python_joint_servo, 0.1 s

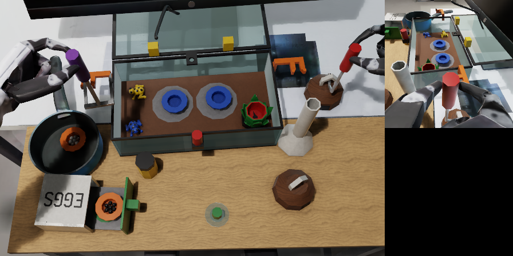R joints -57 -57 56 36 49 -8 19, 581 -286 214, 14 89 -44, 99 -14 3, 20, tips 15 97 169, 16 135 185, 0 93 117, -19 97 120, -36 103 117. L joints -74 74 -78 -14 -76 2 25, 509 190 331, 25 -96 -13, 97 25 -1, 19, tips -2 99 161, -2 139 175, 10 97 112, 24 100 112, 41 104 109. Camera 148 -4 874, 40 2 -91, -2 -100 -4
right.servo_j([-1.002, -1.000, 0.978, 0.637, 0.855, -0.138, 0.327])
right.gripper.move(0.020)
right.move_thumb(0.015, 0.097, 0.169)
right.move_index(0.016, 0.135, 0.185)
right.move_middle(0.000, 0.093, 0.117)
right.move_ring(-0.019, 0.097, 0.120)
right.move_little(-0.036, 0.103, 0.117)
left.servo_j([-1.290, 1.296, -1.361, -0.239, -1.332, 0.043, 0.430])
left.gripper.move(0.019)
left.move_thumb(-0.002, 0.099, 0.161)
left.move_index(-0.002, 0.139, 0.175)
left.move_middle(0.010, 0.097, 0.112)
left.move_ring(0.024, 0.100, 0.112)
left.move_little(0.041, 0.104, 0.109)

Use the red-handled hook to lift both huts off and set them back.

right.servo_j([-1.004, -1.001, 0.975, 0.635, 0.854, -0.130, 0.330])
right.gripper.move(0.000)
right.move_index(0.016, 0.134, 0.185)
left.servo_j([-1.224, 1.319, -1.382, -0.210, -1.299, -0.008, 0.413])
left.gripper.move(0.000)
left.move_thumb(-0.002, 0.099, 0.162)
left.move_index(-0.002, 0.138, 0.174)
